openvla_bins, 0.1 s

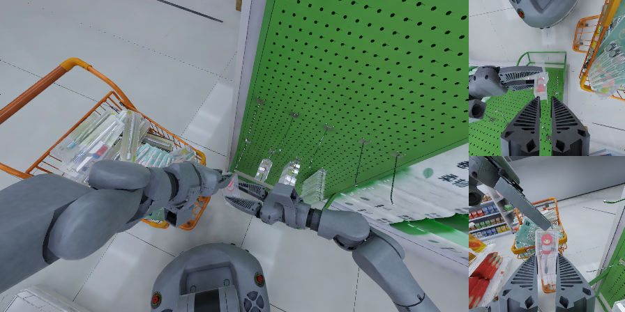R -3 120 622, -85 -19 49, 48 -65 58, 49. L -31 58 566, 39 1 92, -87 -34 37, 28. Base. Camera 1431, 8 -41 -91

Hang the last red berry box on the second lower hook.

132 128 130 129 129 130 11 124 129 121 127 128 128 64 128 128 128
